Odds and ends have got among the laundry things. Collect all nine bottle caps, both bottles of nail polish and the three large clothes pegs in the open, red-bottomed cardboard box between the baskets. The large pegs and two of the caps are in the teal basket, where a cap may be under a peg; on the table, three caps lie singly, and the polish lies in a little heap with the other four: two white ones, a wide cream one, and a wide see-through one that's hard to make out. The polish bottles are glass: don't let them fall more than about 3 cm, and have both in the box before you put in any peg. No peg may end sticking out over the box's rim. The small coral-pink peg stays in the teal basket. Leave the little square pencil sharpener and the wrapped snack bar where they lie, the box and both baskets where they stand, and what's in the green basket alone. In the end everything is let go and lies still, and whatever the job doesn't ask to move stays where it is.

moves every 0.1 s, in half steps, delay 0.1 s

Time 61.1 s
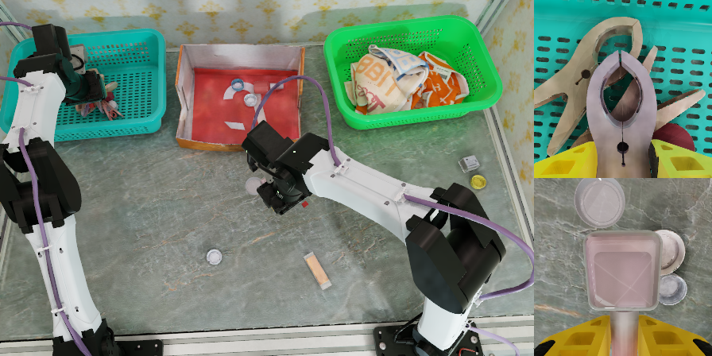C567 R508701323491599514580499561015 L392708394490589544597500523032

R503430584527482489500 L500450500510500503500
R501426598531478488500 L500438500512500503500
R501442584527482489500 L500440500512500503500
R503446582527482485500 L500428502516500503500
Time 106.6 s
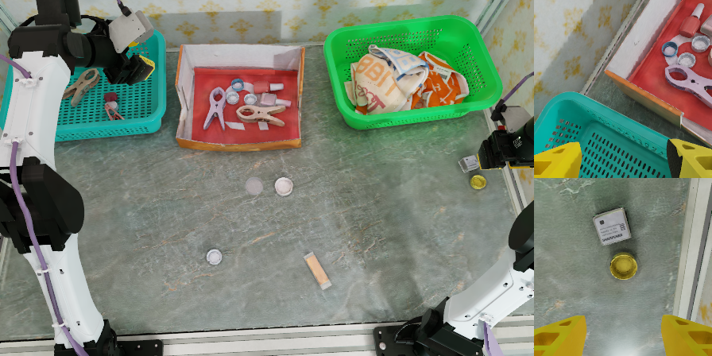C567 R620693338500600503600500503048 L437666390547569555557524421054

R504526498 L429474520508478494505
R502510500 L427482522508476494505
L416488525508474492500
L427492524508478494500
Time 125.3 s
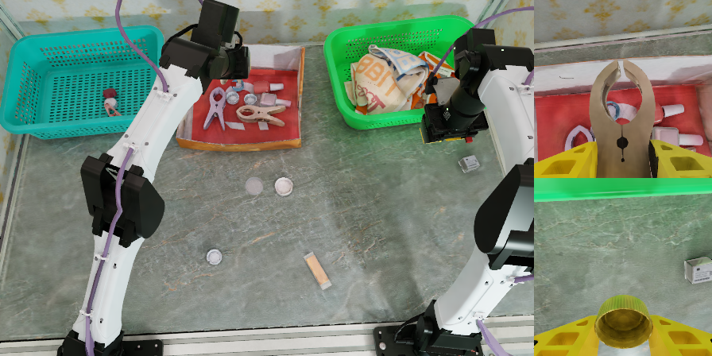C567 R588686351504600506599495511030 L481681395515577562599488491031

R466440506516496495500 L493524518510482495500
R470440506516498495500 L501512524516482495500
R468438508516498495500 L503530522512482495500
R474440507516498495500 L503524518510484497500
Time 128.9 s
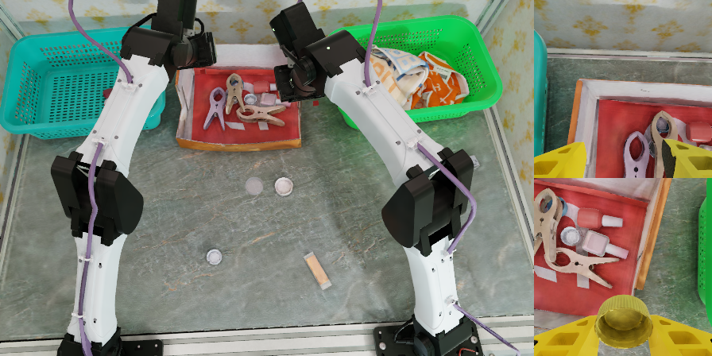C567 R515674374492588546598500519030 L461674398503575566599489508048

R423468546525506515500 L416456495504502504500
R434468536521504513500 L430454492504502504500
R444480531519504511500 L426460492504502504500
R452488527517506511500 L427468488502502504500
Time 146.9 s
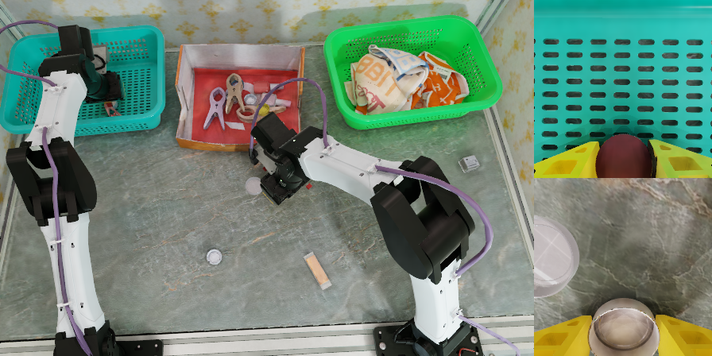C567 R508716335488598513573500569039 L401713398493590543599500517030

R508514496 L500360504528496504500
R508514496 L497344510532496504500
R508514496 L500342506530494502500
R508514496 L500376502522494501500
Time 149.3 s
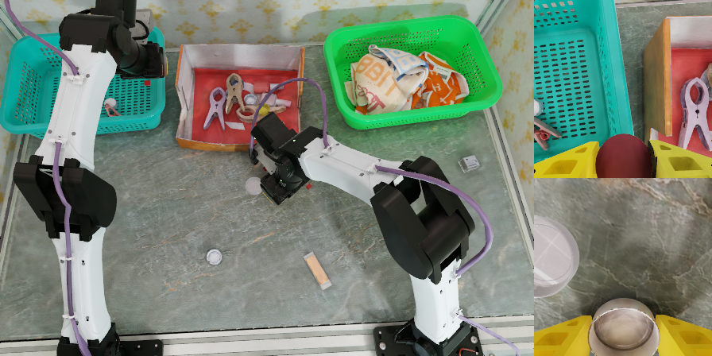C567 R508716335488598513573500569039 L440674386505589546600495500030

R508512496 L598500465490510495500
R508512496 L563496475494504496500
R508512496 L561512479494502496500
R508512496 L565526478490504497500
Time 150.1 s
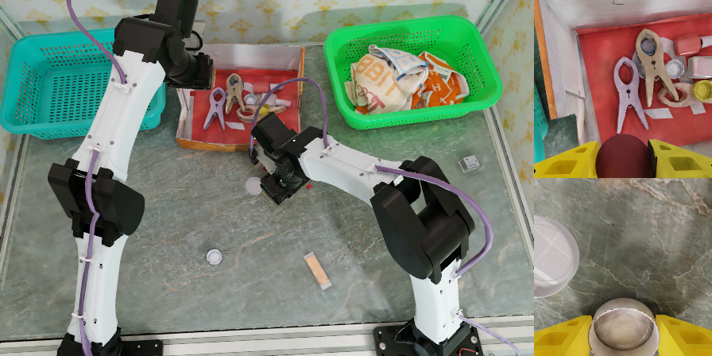C567 R508716335488598513573500569039 L464675380511590541599493487030

R508512496 L549560489494500498500
R508510496 L538554502498496496500
R508510496 L530554510502494494500
R508510496 L519564513500492496500
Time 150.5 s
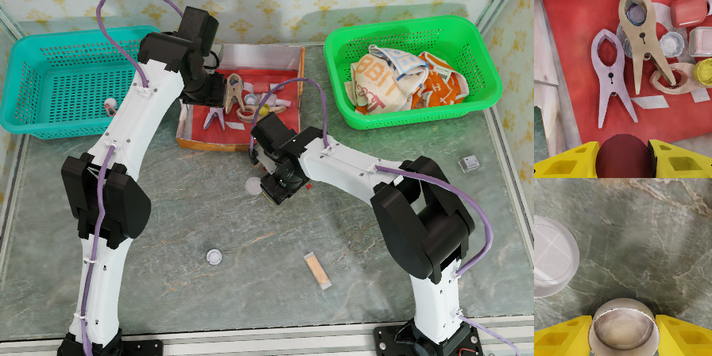C567 R508716335488598513573500569039 L470687376511594532599494486030

R508510496 L512582509492492500500
R508510496 L511582511490492499500
R508510496 L512578509490492501500
R508510496 L512564507490494501500
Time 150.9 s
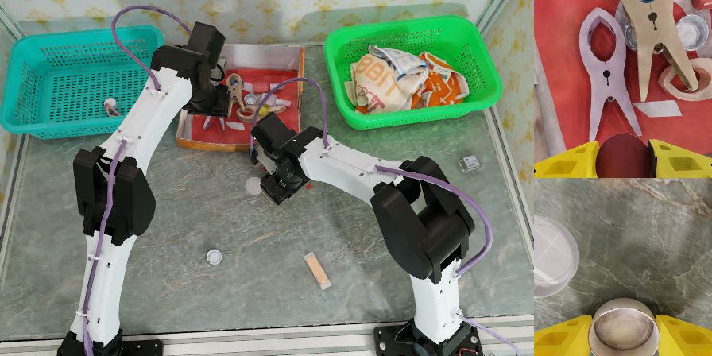C567 R508716335488598513573500569039 L470700376508596526599495488030

R508510496 L510544505494494500500
R510498495 L510518503
R510484495 L508508496
R508466494 L506508494498496500514
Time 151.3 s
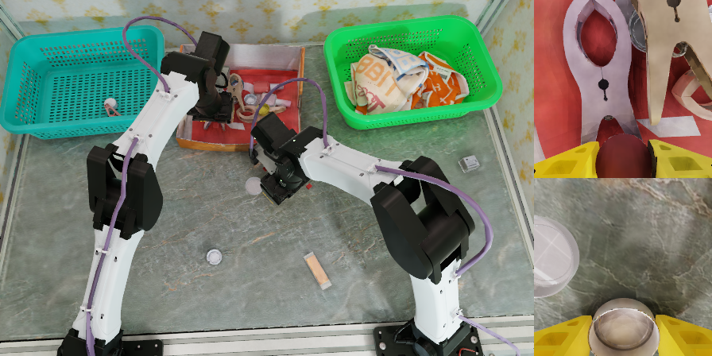C567 R508716335488598513573500569039 L470707377508597523599495489030

R508448494 L506508494498496500513
R506430496502504496500 L508488496502496498509
R502416500508506500500 L508466498508496496500
R500410502512508503500 L508438500514498493500
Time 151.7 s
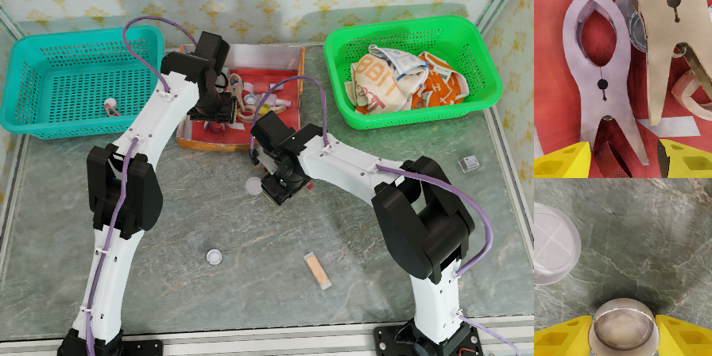C567 R509714334490599510572500569039 L470707377508597523599495489042

R502404506514510503500 L510408501523500491500
R501406512516512503500 L512378505531500490500
R501412518516514503500 L513356513535502488500
R503418520516516503500 L513350515537506490500
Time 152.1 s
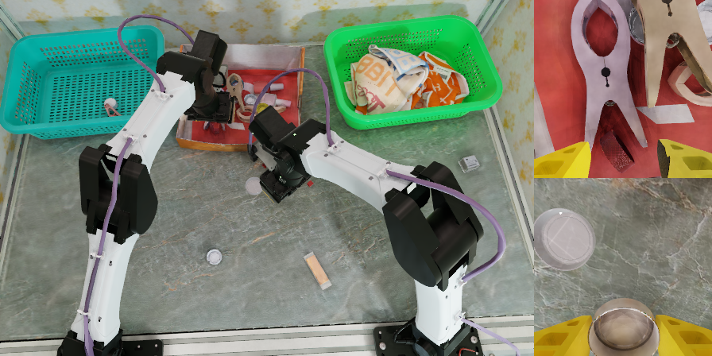C567 R509708334489599513573499568039 L470702376509596526599494489042

R503420524516516503500 L513356513532508492500
R503424522514514503500 L512382509526508493500
R500424528516516503500 L498380508524506495500
R500424534518518503500 L480376499520504497500
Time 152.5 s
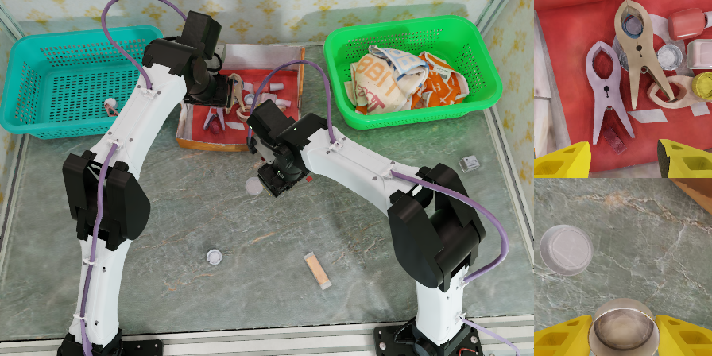C567 R508704336489598515575498566039 L471689379512592536599493486042

R502428536518518503500 L474374499520504499500
R502434536516518503500 L448392499518500501500
R506440534516518503500 L424418500514496503500
R506446536514520501500 L406438501510492505500
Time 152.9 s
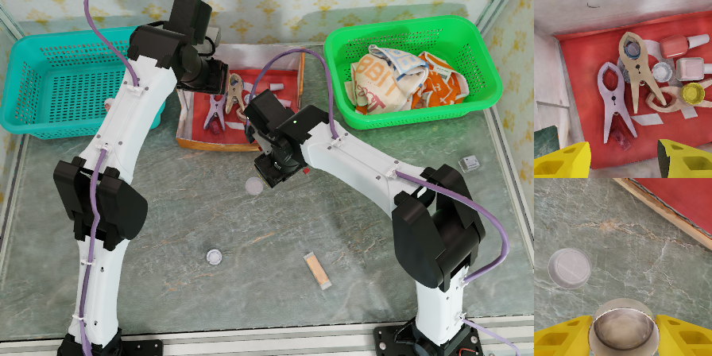C567 R506698340488597521579496562039 L468677381513589543598494483042

R508454531512518501500 L424448498508494502500
R506458534512518501500 L428460498506494504509
R508466534512518499500 L430466496506496504509
R506468538512518499500 L420468500506494504505
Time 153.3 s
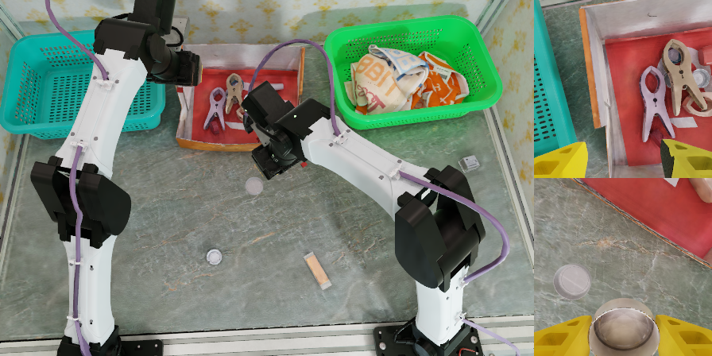C567 R505695342487596525581496559039 L455675383509589545599496488046

R508474534510518499500 L436466496506496504500
R510478535510518499500 L430464502508494504506
R510478535510518499500 L428470504508496504506
R510476541510520499500 L422476506508494504500
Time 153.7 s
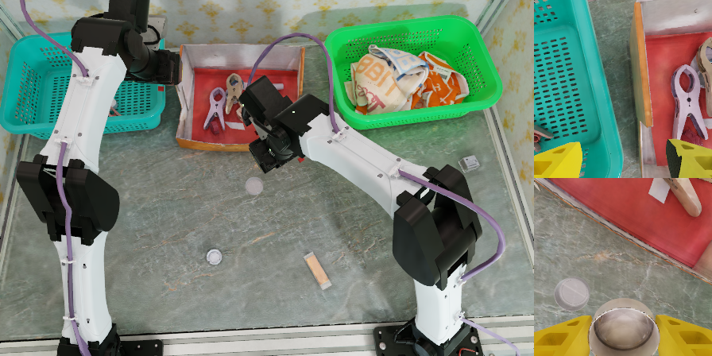C567 R504693345487595529583495556039 L443676385505590544600498492053

R510476539510518499500 L436478504508496504500
R512476539510520499500 L434486506508494504500
R516478539510520499500 L433492510508496504500
R514476545512522501500 L425496518510494507500
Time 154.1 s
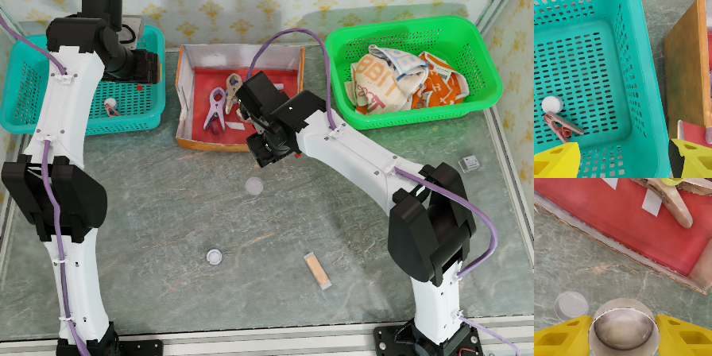C567 R502691349487594532585494552039 L430677385501590543600501496056

R516478541510520501500 L439490521510496505500
R514478543512520501500 L435504522510496505500
R511476547514522501500 L434516526510496505500
R509474551516522501500 L432526528508496506500
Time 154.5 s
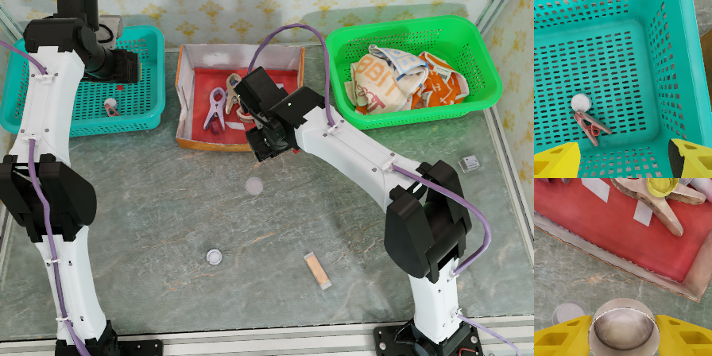C567 R502691351488593534587493548039 L419677386498590544600503500056

R507472558518524503500 L428542528506494504500
R507472562518526505500 L430552526504494504500
R506470568520528505500 L443550525504496504500
R506470570522528507500 L453548523504498504500
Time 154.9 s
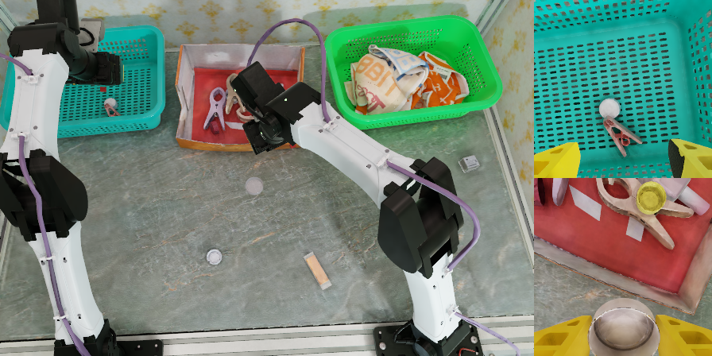C567 R501690356489592538590492543039 L408683388494589544600505504056

R504470572524530507500 L469544520
R504468574526530507500 L479544519502500502500
R499466590529534512500 L489540515
R498466602533538514500 L493536516502500502500
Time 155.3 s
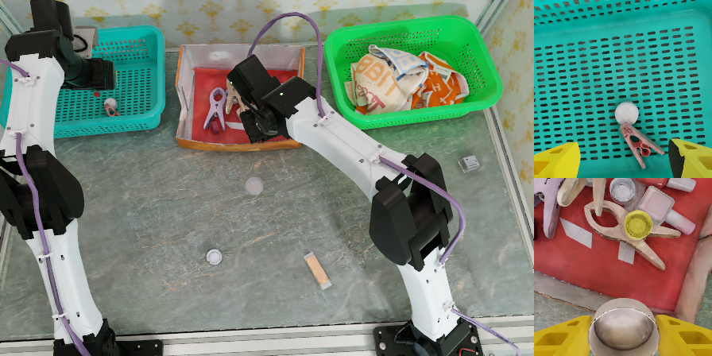C567 R499690362491589544593492535039 L403689389493590543600506504056

R498468614537542516500 L495530512
R497470620539544518500 L495528512500500500500
R500470604535540516500 L495526510
R500472606535540518500 L495524510
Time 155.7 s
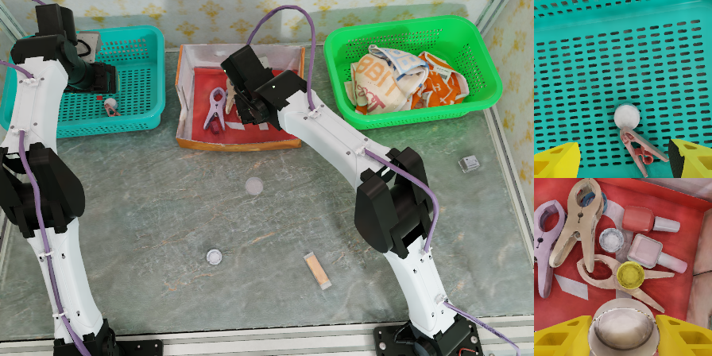C567 R496690375493583556598494521039 L403694390493591542600506504056

R502474610537540518500 L498518508500500500500
R505474596533534518500 L496510508
R509494591531536516500 L496510508
R509506587529536516500 L498506506
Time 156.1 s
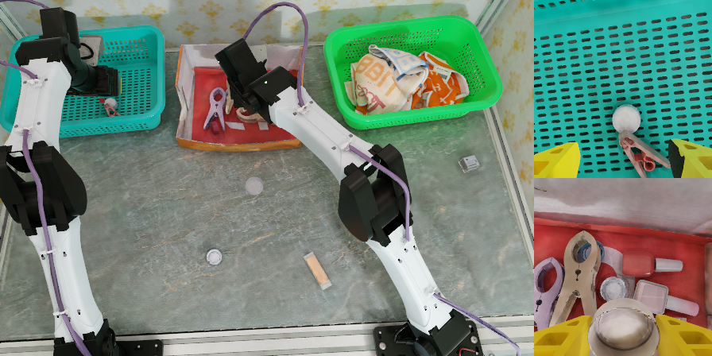C567 R493691386494576564599499510039 L403696390493591540600506504056

R508500577527530514500 L498500506
R515510555521526511500 L496498508
R522510539518524509500 L496498508
R522506535518524509500 L496498508
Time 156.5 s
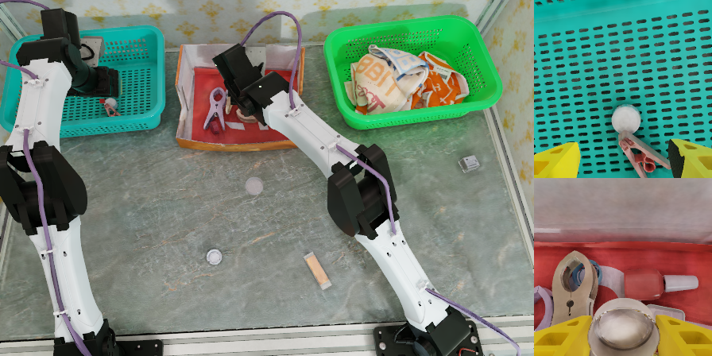C567 R492698393498572569600502501039 L403697390493592540600506504056

R522514529514522505500 L498498508
R523516527512520505500 L496498506
R523518525510518503500 L496498508
R523520521506516500500 L498500506
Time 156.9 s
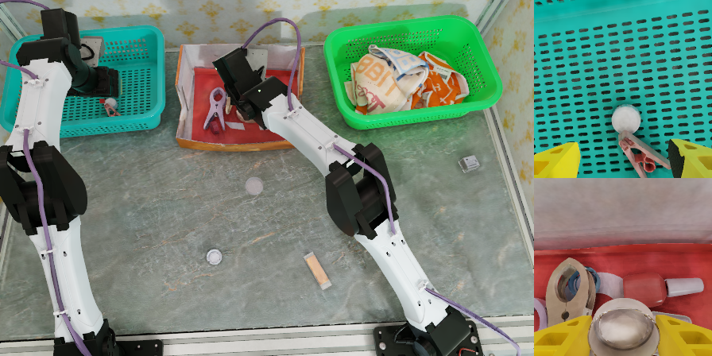C567 R492701394499570571600505497039 L403697390493592540600506504056

R523516521506514498500 L496498506
R523514519506514498500 L496498508
R521506521506514498500 L498498506
R521504519506514498500 L498498508
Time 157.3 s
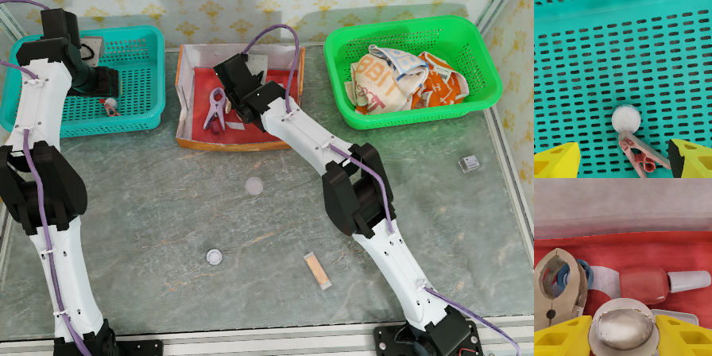C567 R492705394500571570600503496039 L403697390493592540600506504056

R521504519506512498500 L496500506
R521502515504512498500 L496498506
R521502515504512498500 L496498506
R521502515504512498500 L496498508
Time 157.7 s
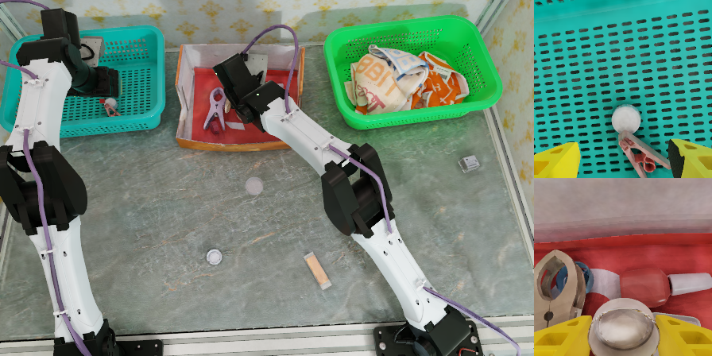C567 R492705395501571571600504495039 L403697390493592540600506504056

R521502515504512498500 L498498508
R523502515504510498500 L496498508
R523502513504510498500 L496498506
R523502513504510498500 L496498506
R523502513504510498500 L496498508
R523502513504510498500 L498498508
R523502513504510498500 L498498508
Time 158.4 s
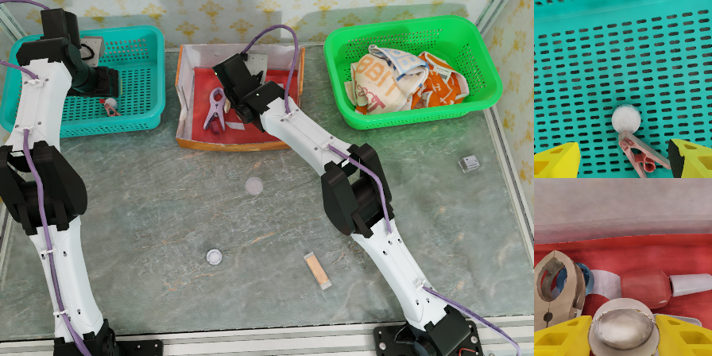C567 R492705395501570571600504495039 L403697390493592540600506504056

R521502513502510498500 L496498506
R517500511502508498500 L496498506
R510500507502506500500 L498498506
R502496504 L498498508
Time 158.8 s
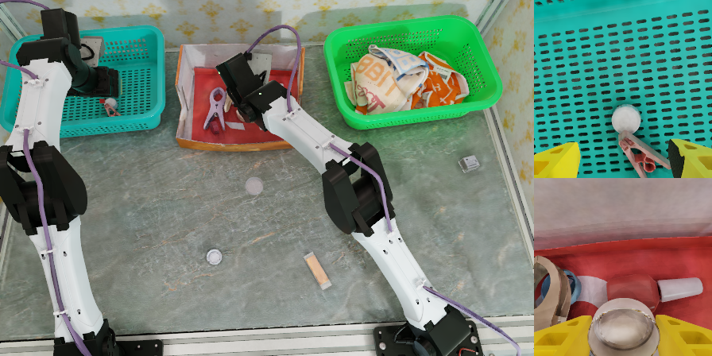C567 R495706396503570571600503492039 L403697390493592540600506503056

R502496502 L496498508
R502496504 L496500506
R502496504 L496498508
R502496502 L498498508
R502496502 L498498508
R502496502 L498498506
R502496502 L496498508
R502496502 L496498508
R502496504 L498498508
R502496504 L498498508
R502496502 L496498508
R502496502 L496498508
R502496502502502500514 L498498508
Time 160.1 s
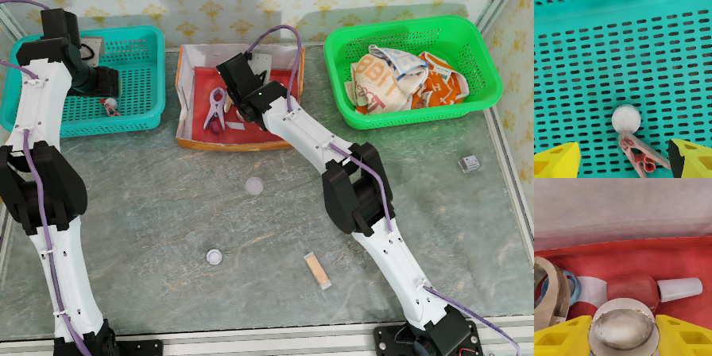C567 R495706396503570571600503492039 L403697390493592540600506503056

R502496502502502500513 L498498508
R502496502502504500509 L496498506
R502496502 L496498506
R502496504 L498498508
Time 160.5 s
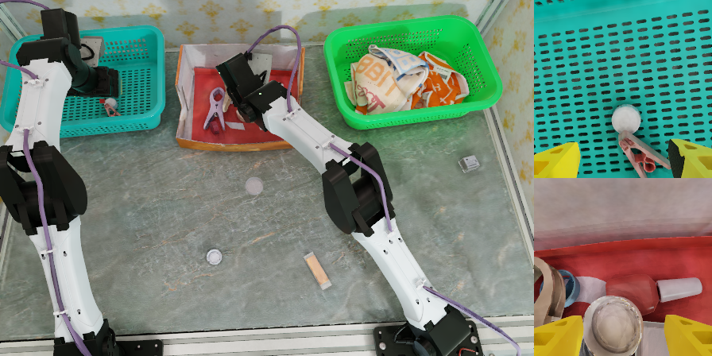C567 R495706396504570572600503492051 L403697390493592540600506503056

R502496502 L498498508
R500476504506502502500 L498498508
R500458506508502504500 L496498508
R498426500510502507500 L496498506
R496392494509502511500 L496498506
R495370474503502510500 L498498506
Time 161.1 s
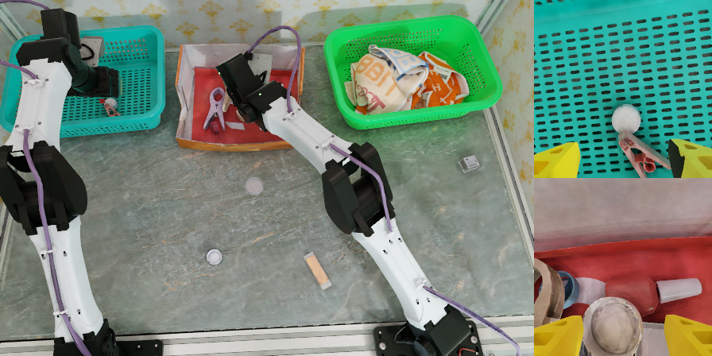C567 R495706396504570572600504491051 L403697390493592540600506504056

R495346454497500512500 L498498508
R490348461501500514500 L498498506
R489356445499498516500 L498498506
R482380423493496516500 L498500506
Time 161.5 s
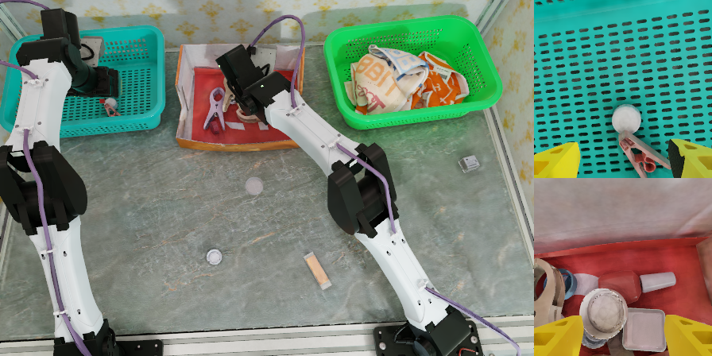C567 R497698393506572569599503488051 L403697390493592540600506504056

R478400399483494515500 L498498506
R477420417487492513500 L498498506
R477434413483494513508 L498498506
R485446405479494511508 L498498506
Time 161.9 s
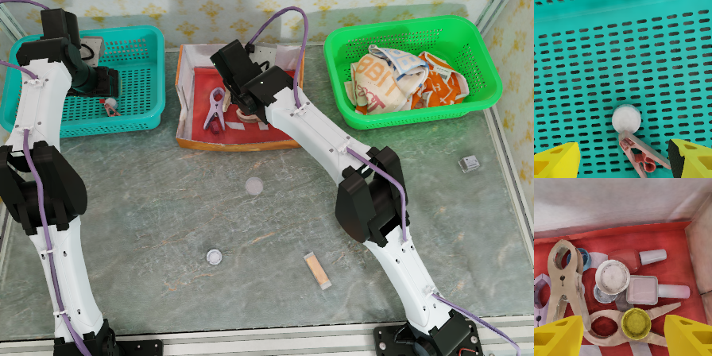C567 R496690385503576565599506489051 L403697390493592540600506504056

R486446391475496511505 L498498506
R485442411481496511500 L498498506
R483440409483496511507 L498500504
R487448403479496509506
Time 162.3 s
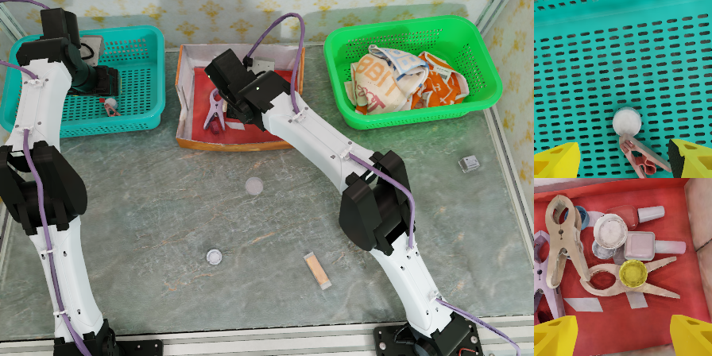C567 R494690372502583556599505489060 L402697391493591541600506504056

R492456387475496509500
R489452409481496509500
R489458407481496509500
R489462405481498509500
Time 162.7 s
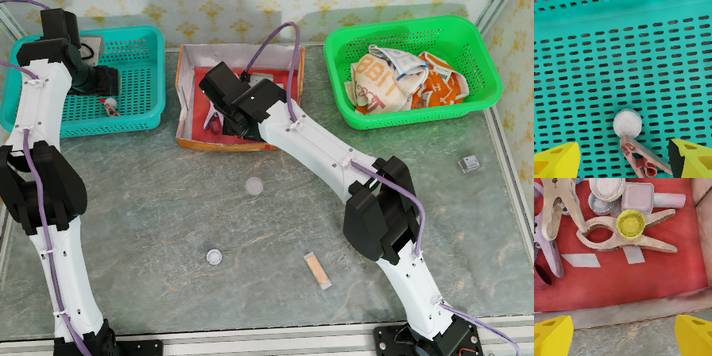C567 R493691361502588547599504489065 L402697391493591541600506504056

R492472389478498507500
R491464411484496507500 L500494502
R491472415486496507500 L500494502
R495482418486498507500 L500494500
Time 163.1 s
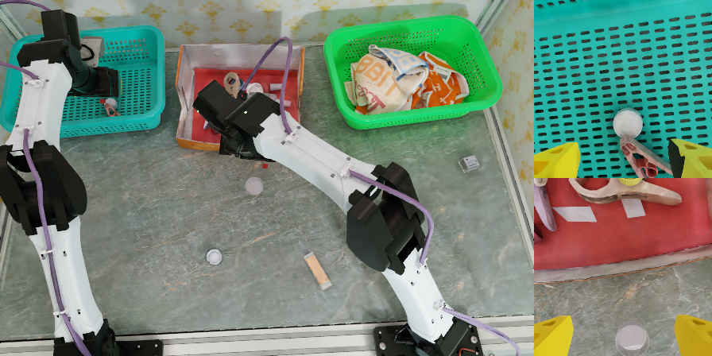C567 R492693350502592538599502490065 L402698391493591541600506504056

R495490416484498507500 L500494500
R486482427487498509500 L500494502
R485482449491498510500 L500494500
R488480465495500510500 L500494500
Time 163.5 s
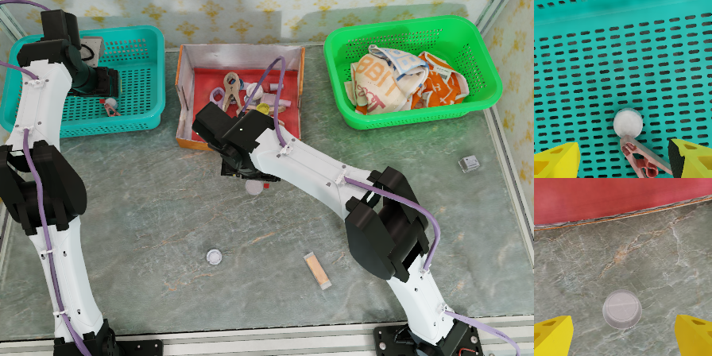C567 R494700340505595530599498490065 L402698391493591541600506504056

R489480475495500510500 L500494500
R487480479497500510500 L502494500
R485478481497498510500 L502494500
R487484479498498508500 L500494500
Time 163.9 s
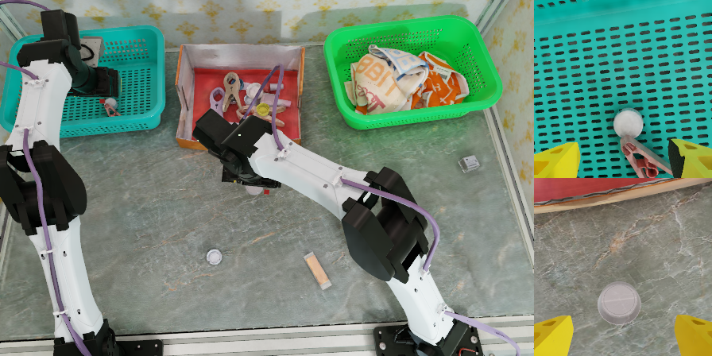C567 R494702338506596528599497489065 L402698391493591541600506504056

R487484481498498508500 L500494500
R487486479496498506500 L502494500
R485488481496498506500 L502494500
R485486481496498506500 L500494500
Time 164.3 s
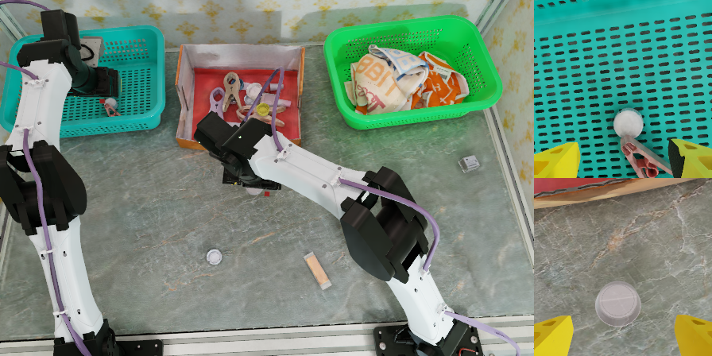C567 R494704337505596527599497489065 L402698391493591541600506504056

R487486481496498506500 L500494500
R487486481496498506500 L502494500
R487486481498498506500 L502494500
R487486481 L502494500
R489486481 L502494500
R487482483 L502494500
R487482483 L502494500
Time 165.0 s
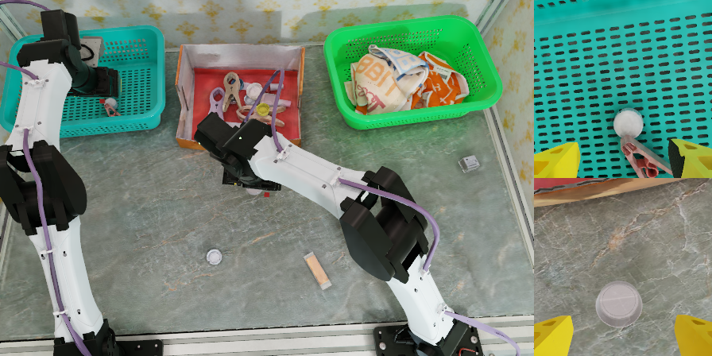C567 R494705337505596527599498489065 L402698391493591541600506504056

R487480481 L500494500
R487480481 L500494500
R487480481 L500494500
R487480481 L500494500
R489480483 L502494500
R489482485 L500496500
R492480492 L502494500
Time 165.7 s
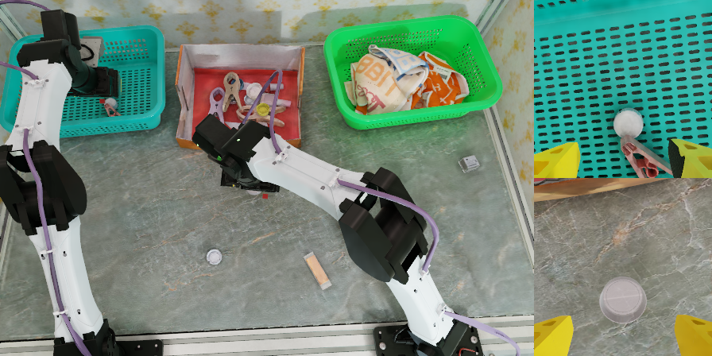C567 R493705336504596526599498489065 L402698391493591541600506504056

R496480494 L502496500
R496480496 L500496500
R496480496 L500496500
R496480496 L502494502
R496480496 L502494502
R496480496 L502494502
R496480496 L500494502
R498480496 L500494500
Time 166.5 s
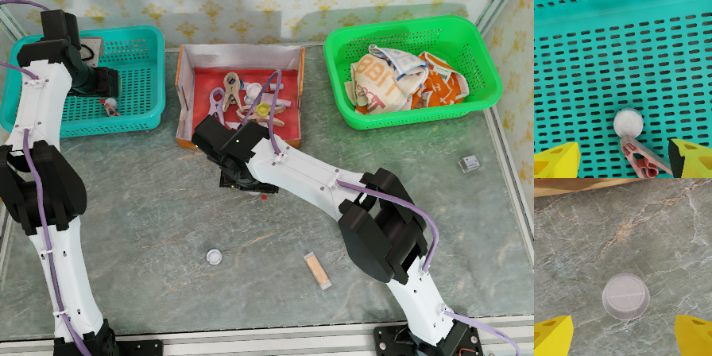C567 R492705335504597526599499489065 L402698391493591541600506504056

R498482498 L502494502
R500484500 L500494502
R502488500 L500494502
R502490500 L500494500
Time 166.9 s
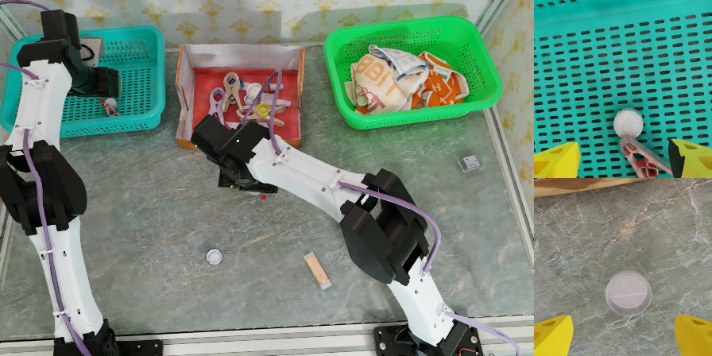C567 R492704335503597526599500490065 L402698391493591541600506504056

R502490500 L500494502
R502500504 L500510504500494498500
R499512510504500504500 L500526508498488494500
R499520512506500504500 L497536510496484492500
R499528514508500506500 L499548512495480490500
R495526518508500508500 L499556510495480490500
R493522520510500509500 L500558502493480490500
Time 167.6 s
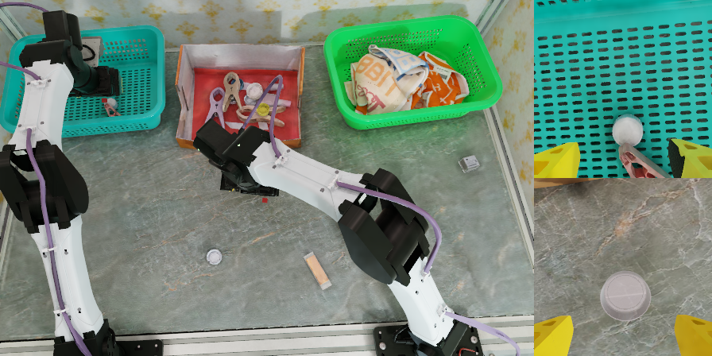C567 R493707334503597526599500490065 L402700392493591541600503509056

R493520518508500506500 L500552498492486494500
R497522514506500504500 L500552498492490494500
R501524512502500502500 L500556496490492495500
R505528510500500498500 L500560496488494495500
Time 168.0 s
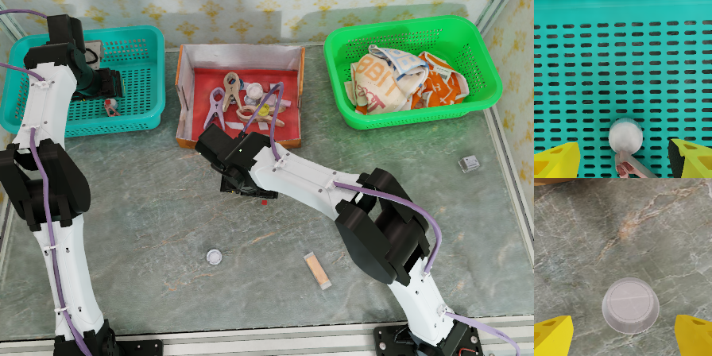C567 R492710335501596527599502490065 L402703392493592539599501514056

R504524508 L500552496490494497500
R504530506 L500544496492496498500
R506536506498500496500 L500532496494496498500
R508538506 L500530496494496498500
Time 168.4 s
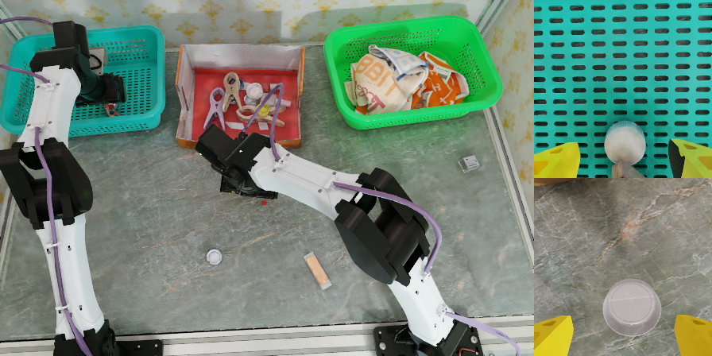C567 R492711335500596528599503490065 L402708392494593536599501515056

R510544505496500494500 L500536496492496498500
R512550503494500492500 L500542494492496498500
R512552503494500492500 L500542494492496498500
R512552503494500492500 L500536496492496498500
